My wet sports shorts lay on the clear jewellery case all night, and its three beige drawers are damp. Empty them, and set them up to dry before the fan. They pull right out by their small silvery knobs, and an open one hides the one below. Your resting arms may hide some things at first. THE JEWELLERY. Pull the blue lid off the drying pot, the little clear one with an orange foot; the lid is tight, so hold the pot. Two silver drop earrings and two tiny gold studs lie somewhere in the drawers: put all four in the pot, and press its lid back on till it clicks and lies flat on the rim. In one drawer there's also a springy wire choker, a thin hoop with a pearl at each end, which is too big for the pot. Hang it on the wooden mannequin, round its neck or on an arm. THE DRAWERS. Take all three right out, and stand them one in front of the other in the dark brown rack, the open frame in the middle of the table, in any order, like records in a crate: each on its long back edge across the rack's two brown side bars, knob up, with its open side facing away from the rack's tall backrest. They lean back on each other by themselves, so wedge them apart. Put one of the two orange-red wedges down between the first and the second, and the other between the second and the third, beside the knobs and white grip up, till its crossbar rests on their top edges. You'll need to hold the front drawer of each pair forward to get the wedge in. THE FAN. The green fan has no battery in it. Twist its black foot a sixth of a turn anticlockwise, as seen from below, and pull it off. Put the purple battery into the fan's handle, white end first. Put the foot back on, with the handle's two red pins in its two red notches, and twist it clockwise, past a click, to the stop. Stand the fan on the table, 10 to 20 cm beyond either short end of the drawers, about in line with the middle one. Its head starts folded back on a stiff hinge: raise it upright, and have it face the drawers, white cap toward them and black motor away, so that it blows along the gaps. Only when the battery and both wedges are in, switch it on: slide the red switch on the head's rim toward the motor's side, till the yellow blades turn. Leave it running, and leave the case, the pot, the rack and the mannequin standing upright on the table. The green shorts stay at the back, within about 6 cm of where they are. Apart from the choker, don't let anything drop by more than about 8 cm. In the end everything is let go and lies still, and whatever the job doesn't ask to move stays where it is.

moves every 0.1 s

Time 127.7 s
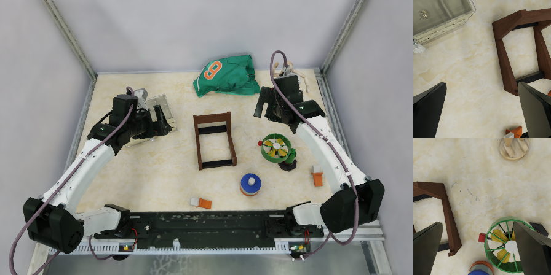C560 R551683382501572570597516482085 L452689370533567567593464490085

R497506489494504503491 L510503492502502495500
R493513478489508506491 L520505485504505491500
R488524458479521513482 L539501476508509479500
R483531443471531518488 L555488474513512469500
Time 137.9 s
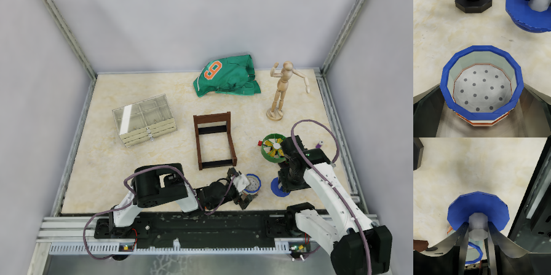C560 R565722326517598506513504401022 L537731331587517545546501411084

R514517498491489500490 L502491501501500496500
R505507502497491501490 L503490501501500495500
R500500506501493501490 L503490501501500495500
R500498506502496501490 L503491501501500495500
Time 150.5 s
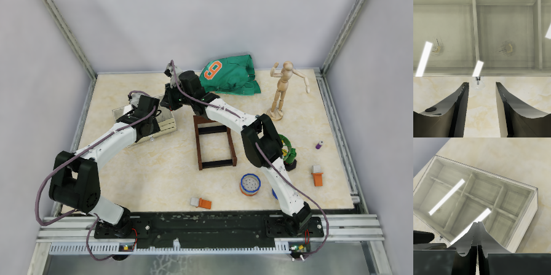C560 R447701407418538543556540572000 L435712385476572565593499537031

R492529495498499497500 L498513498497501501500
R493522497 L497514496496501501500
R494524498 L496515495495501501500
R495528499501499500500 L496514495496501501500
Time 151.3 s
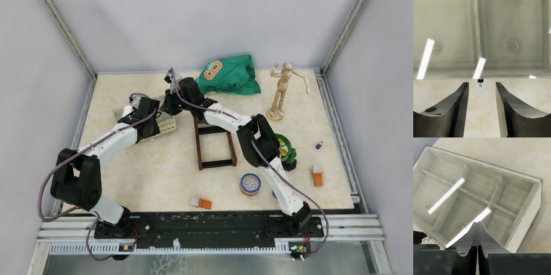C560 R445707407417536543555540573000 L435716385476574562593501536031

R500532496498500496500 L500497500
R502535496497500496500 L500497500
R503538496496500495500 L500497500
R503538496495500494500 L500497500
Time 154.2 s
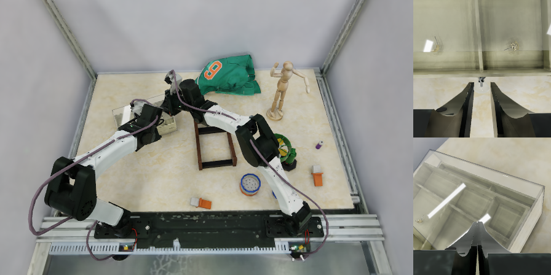C560 R444707408415531543553539575000 L437715377476573564593499536019

R506537493492501492500 L507505470498496500500
R506537493492501492500 L507505470498496501500
R506537493492501492500 L503506478497496501500
R506537493492501492500 L503507479497496501500
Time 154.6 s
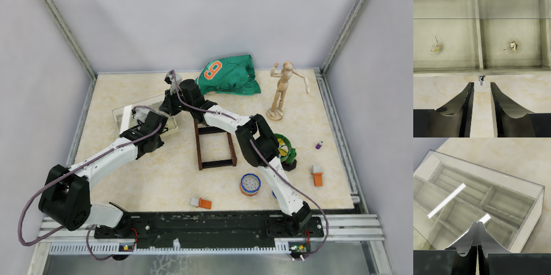C560 R444707408415531543553539575000 L440714371475572565593498537019

R506537493492501492500 L502507480497497501500
R506537493492501492500 L503508477497497501500
R506537493492501492500 L502508480496498501500
R506537493492501492500 L501508483496498502500
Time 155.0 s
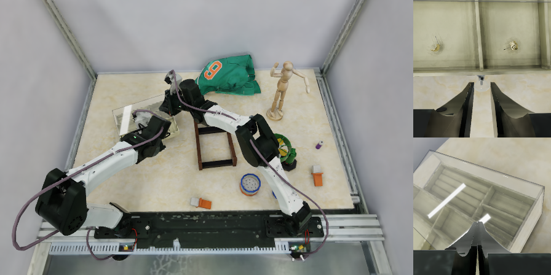C560 R444707408415531543553539575000 L442714367475572565593497538019

R506537493492501492500 L501508485496499502500
R506537493492501492500 L502508483495500502500
R506537493492501492500 L503508481494502502500
R506537493492501492500 L503509483495502502500
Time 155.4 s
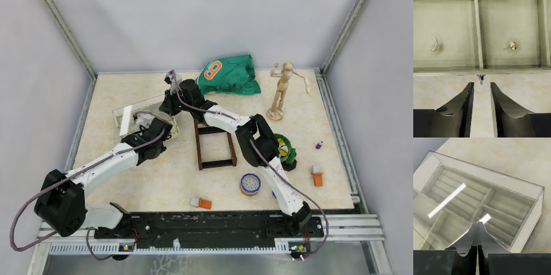C560 R444707408415531543553539576000 L443714366475571566593497538019

R506537494492501492500 L502509484495502502500
R506537494492501492500 L501509485495502502500
R506537494492501492500 L499509490495500502500
R506536494492501492500 L499509492495500502500
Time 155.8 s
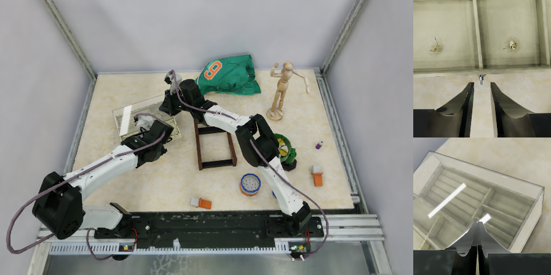C560 R444707408415531543553539576000 L443714363477572566593497536019

R506536494492501492500 L499509492495500502500
R506537494492501492500 L499509492495500502500
R506536494492501492500 L499509493495500502500
R506536494492501492500 L498508494496500502500
R506536494493501492500 L498507496496500502500
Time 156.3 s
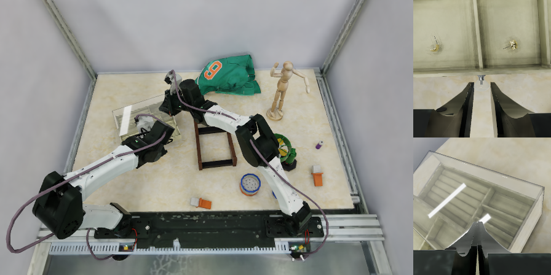C560 R444707408415531543553539576000 L444715362476573565593498536019

R506537494492501492500 L498506496497500502500
R506537494492501492500 L498505497
R506536494492501492500 L499502498
R507537494492501492500
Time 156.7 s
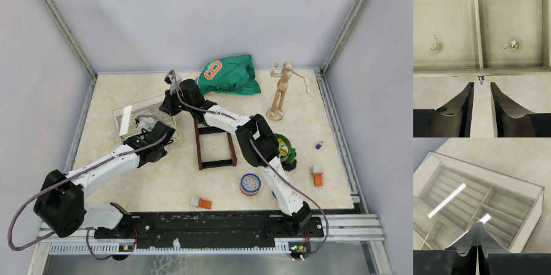C560 R444707408415531543553539576000 L443716362475574563593500536019

R506536494492501492500
R506537494492501492500
R507524494493501493490 L499501500500500500517
R508512495494502494500 L499500500500500500517
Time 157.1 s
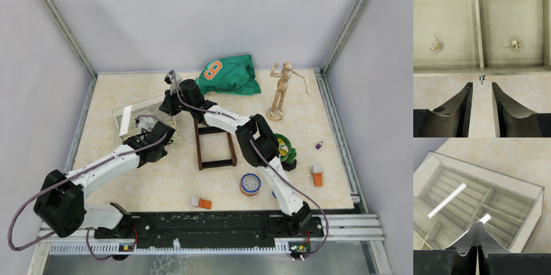C560 R444707408415531543553539576000 L443716361475574562593501536028

R510498495495502495500 L500500501500500500513
R511482495496502496500
R511477495496502497500 L501499502
R512465496498503498500 L501499502
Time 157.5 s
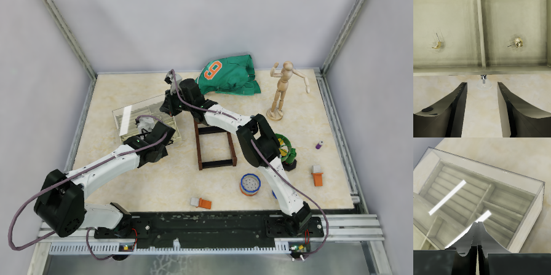C560 R445707407416534542554540574000 L443716361475574562593502536035

R510456499500503501500 L501498503
R509448501502503502500 L501498502
R507442503504503504500 L501498502
R506441505505503506500 L501498502
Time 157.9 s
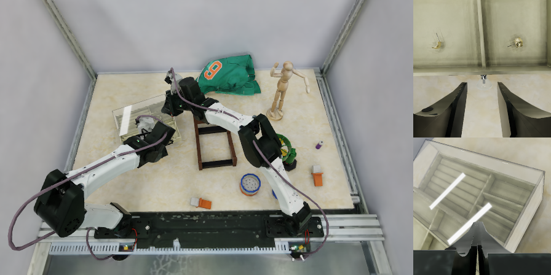C560 R447707405418540541556541572000 L443716361475574562593502536035

R505436506507503507500 L501499502
R504432507509503509500 L501499502
R503429508510503509500 L502499502
R502429509510503510500
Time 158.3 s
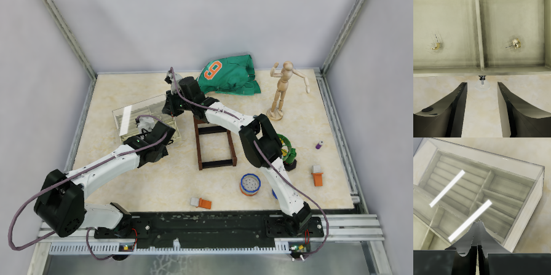C560 R447707404419542540557541571000 L443716361475574562593501536035

R502429509510503510500
R501429510511502510500
R501429510511502511500
R501429510511502511500
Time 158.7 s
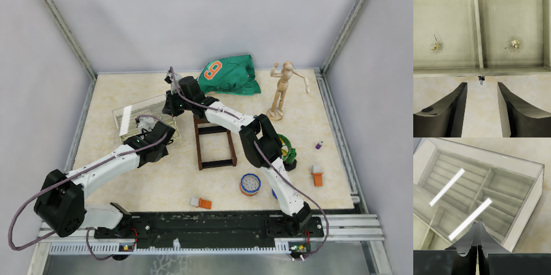C560 R448707404419543540557541571000 L443716362475574563593500536035

R500429510512502511500
R500428508511502511500
R500435506510502510500
R501452505508502508500
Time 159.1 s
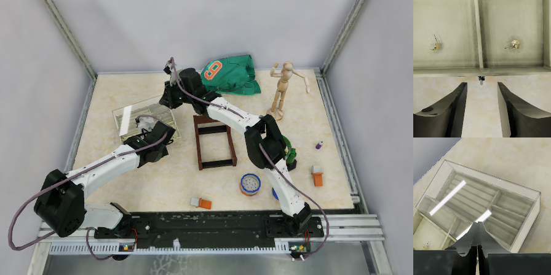C560 R447691405416533544554539574000 L443716362475574563593500536035

R501472504505501505500
R500487504502501503500
R500491504
R500492504
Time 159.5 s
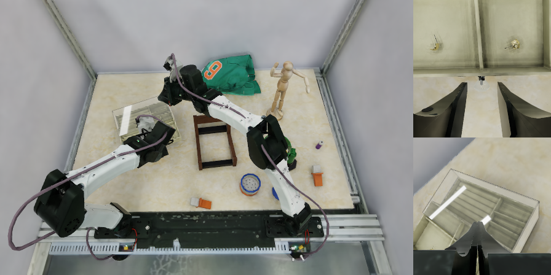C560 R447687406416530545554539575000 L443716362475574563593500536035

R501495503
R501496503
R501496503
R500496502
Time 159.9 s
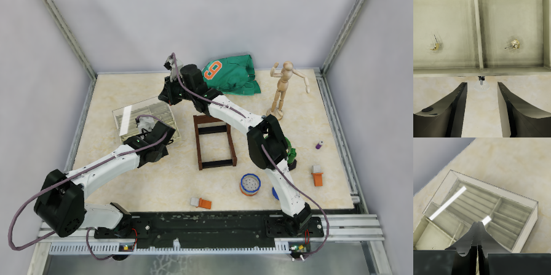C560 R447687406416530545554539575000 L443716362475574563593500536035

R500496501
R499496500
R499497500
R499497500
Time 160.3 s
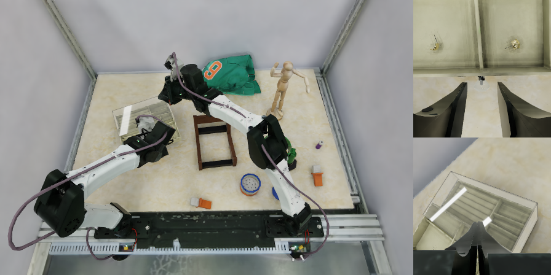C560 R447686407416529545554539575000 L443716362475574563593500536035

hold
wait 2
R512496502501502499500 L501492496
R523493504501505497500 L502483493
R547489508502510493500 L501473493501499501500
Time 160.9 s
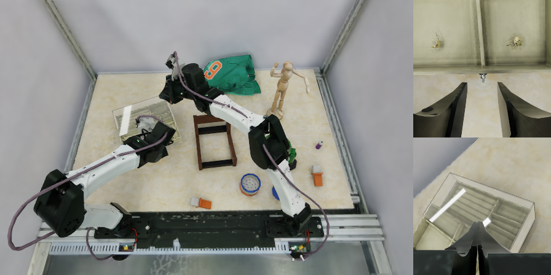C560 R450684407417529548556539574000 L443716360475575562593502536035

R568487513504515490500 L500463496504499502500
R581485514504518488500 L495454506507499504500
R585487514504518487500 L489450513510500507500
R581495504503516488514 L487454516510499506500
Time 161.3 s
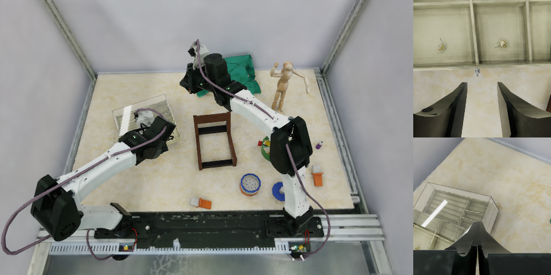C560 R473672413428528564570531565000 L445705362476571566594499534035

R578505493501514488506 L488459516510498505500
R575520476500511489508 L488471510507497504500
R573525466501509490500 L490480506504497504500
R572527460501508490508 L491487503503498504500
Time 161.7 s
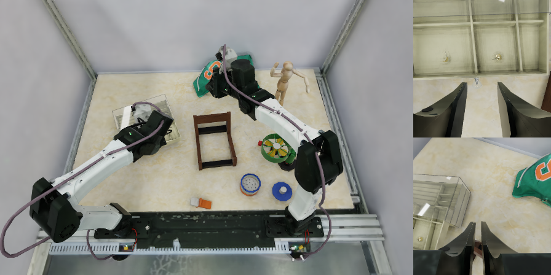C560 R497673405440533573580525555008 L444699365475567570594499534035

R570522461502508491506 L492489502502498503500
R570524462499508489508 L492489503503498503500
R572531460494507486500 L492489502503498503500
R573535460489508484510 L494490502502498502500
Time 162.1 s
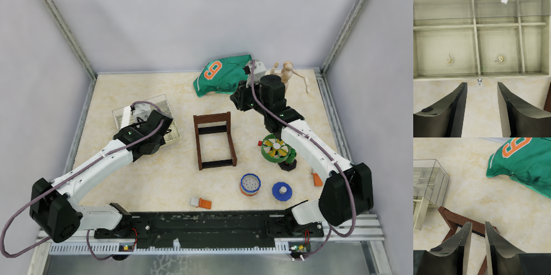C560 R520672393450533580587518546017 L443698365473566570594500535035

R574541458484508483507 L496492502
R574541459484510484509 L497495501
R574539461485511485505 L498499500
R574542463488513488509
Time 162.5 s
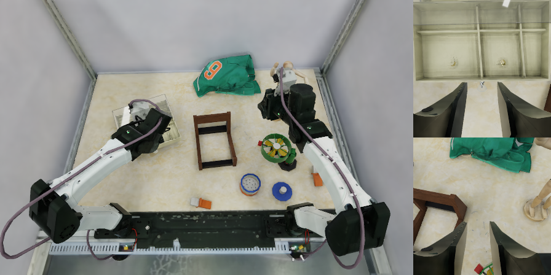C560 R546673384468539586595510530028 L442696366472565571593501536035

R573544465491515490506
R571544472498515492511
R568539479505514494507
R565535485511511494505
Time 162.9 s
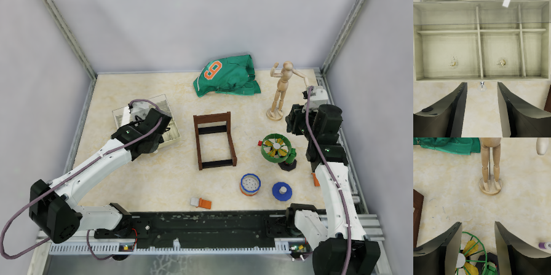C560 R572681375492538592600504507039 L442695366472565571593501536035

R563530489516509494500
R560535489514506493500
R558540488511505493500
R554553488502503493500
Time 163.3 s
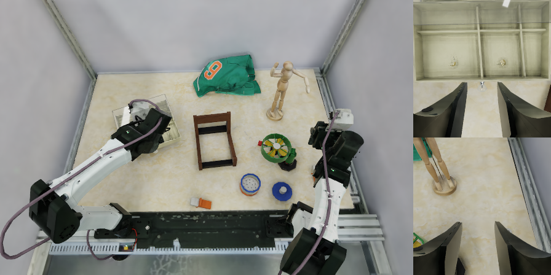C560 R596691369512525596599499488039 L442695366472565571593501536035

R550564489495502494500
R533574492488498498500
R520584492484496503500
R504574493485495506500
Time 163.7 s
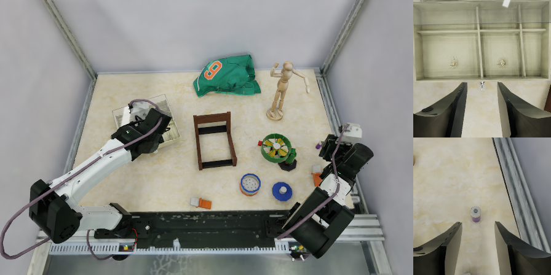C560 R610712365518537591598499481039 L442695366472565571593501536035

R498559493488494505500
R494537495493495503500
R493526495495495502500
R490519495497495502500
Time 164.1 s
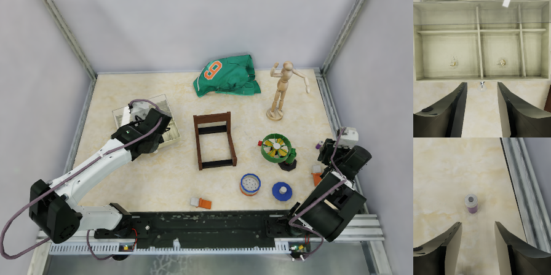C560 R611719365516541590598499483039 L442695366472565571593501536035

R490518495497495503500
R489520494496496504500
R488521494495496505500
R489519494495497505500
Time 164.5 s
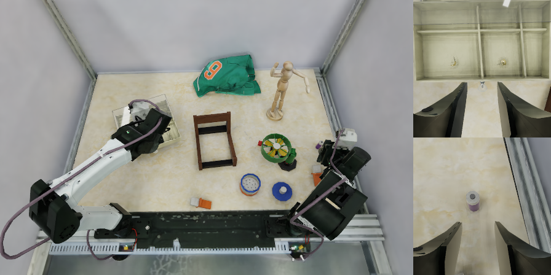C560 R610722365514542590599500484039 L442696366472565570593501536035

R492512496497497503500
R494507498498498502500
R496505498
R498503499
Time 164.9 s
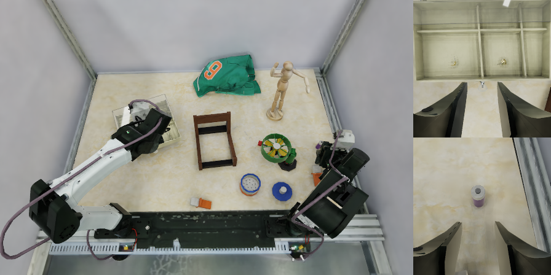C560 R609724364512543589599501487039 L442696365472565570593501536035

R499502499
R499502499
hold
hold
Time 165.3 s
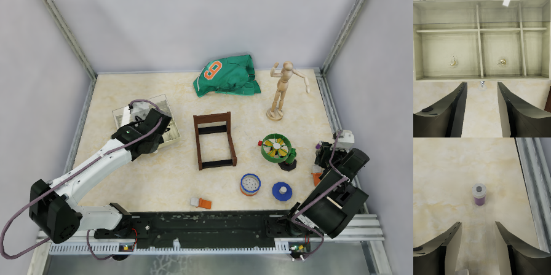C560 R608724364511544589599501487039 L442696365472566570593501536035

hold
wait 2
L502502502495506501500
L504504505489512503500
L511510504478529505494
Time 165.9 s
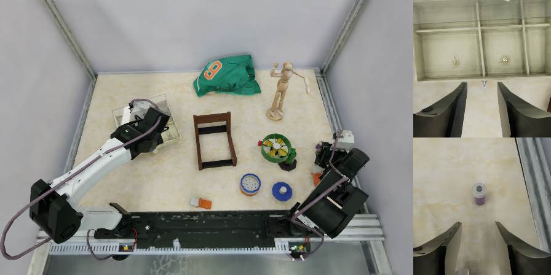C560 R608724364511544589599502487039 L441697366475569568595504532034

L521513502469545507494
L524512504469550505492
L523510505471550504500
L520509507476548501495
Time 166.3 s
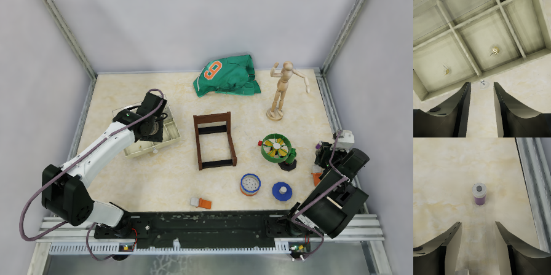C560 R608724364511544589599502487039 L446702369494585552599512491026

L519508508480547499500
L517508509483543497500
L515508510485540495500
L512507511488530495500
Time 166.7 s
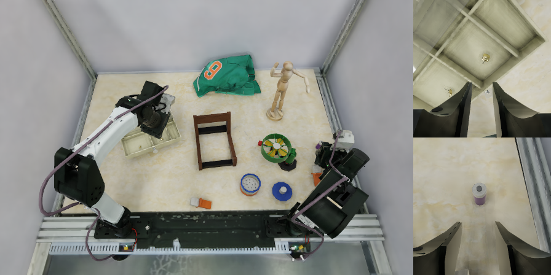C560 R608724364511544589599502487039 L448706374511593536589507455024

L508506511491522495500
L507502506494515496500
L507498502496510497500
L507495499498506497500
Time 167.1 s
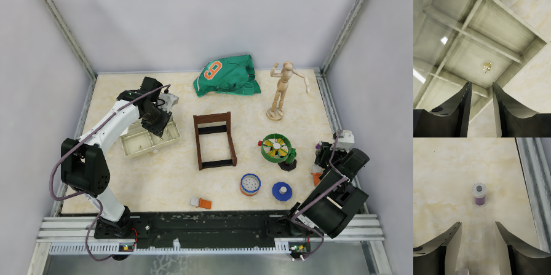C560 R608724364511544589599502487039 L448708377517594529583502444024

L506495499499504498500
L506495499499503498500
L506495499499503498500
L505496499499502498500
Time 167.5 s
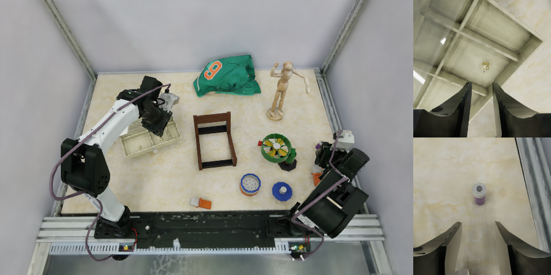C560 R608724364511544589599502487039 L449707377518594528582501442024

L504498499
L502501499
hold
hold
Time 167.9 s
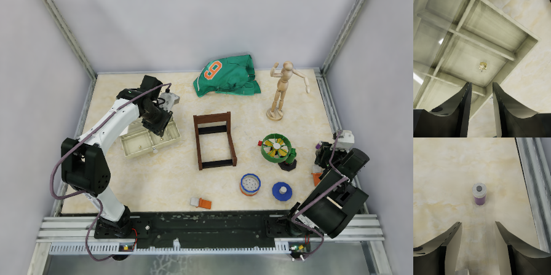C560 R608724364511544589599502487039 L450707376519594527581500442024

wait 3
L500508501
L501515501
L501518501
L501522501
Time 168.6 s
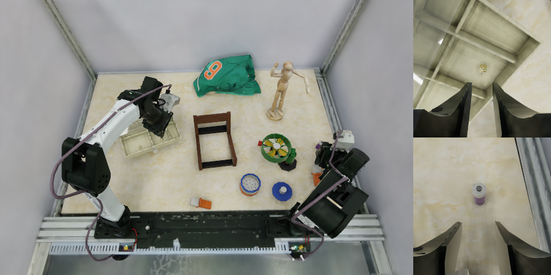C560 R608724364511544589599501487039 L450709376520594527581500442024

L502521503
L502520504502500500500
L502518504
L502517501
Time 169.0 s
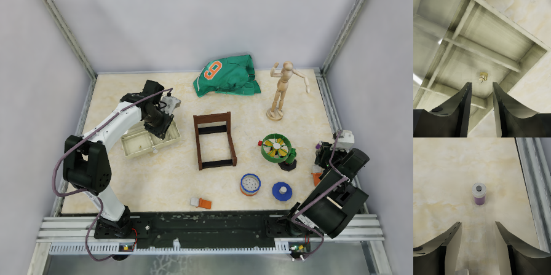C560 R608724364511545589599501487039 L450713377520594527581500442024

L501515500
L501516499500500500500
L500515498
L500512499
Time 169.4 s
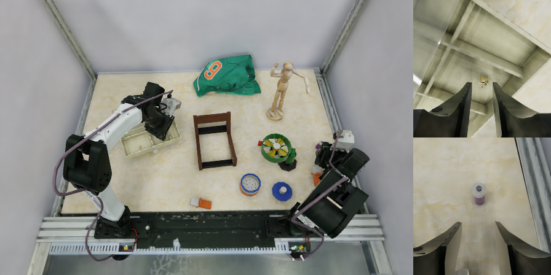C560 R608724364511545589599501487039 L450715377520594527581500442024

L500510498
L500509498
L500508498
L500508498
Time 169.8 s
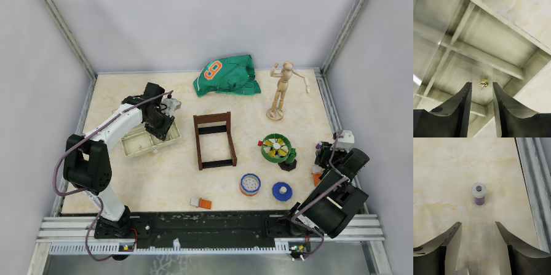C560 R608724364511545589599501487039 L450716377520594527581500442024

L500508498
L500506498
L501503500
hold
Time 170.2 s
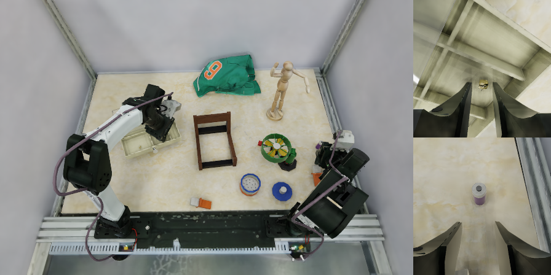C560 R608724364511545589599501487039 L450717377520594527581500442024

hold
hold
hold
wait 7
L500501499500500501476
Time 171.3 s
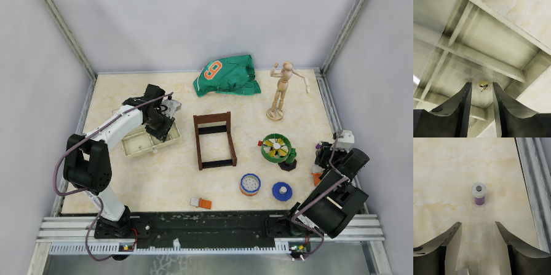C560 R608724364511545589599501487039 L450717377520594528581500441019

L500501499500500501476
L499501498499500501486
L499501498499500500491
L498501498499499500491
L498501498499499500491
L498501498
L498501498
L498501498
L498501498
L498501498
L498501498
L498501498
L498501498
L499491498
L498480498
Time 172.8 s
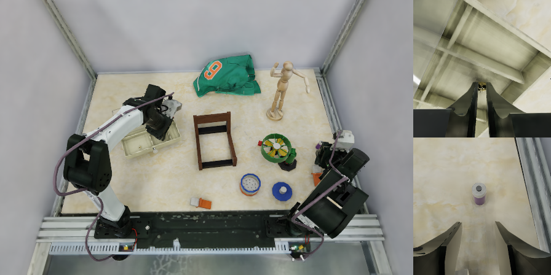C560 R608724364511545589599501487039 L450717377520594528581501441009

L497470495497499501491
L497459493496499501491
L501454497499501501491
L503455497500502500491
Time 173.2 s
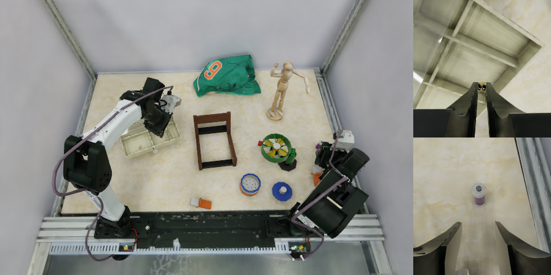C560 R608724364511545589599501487039 L450709377519595526581500441009

L520467489500512503491
L535475483500521504491
L552485474500529505491
L559492470500533505491
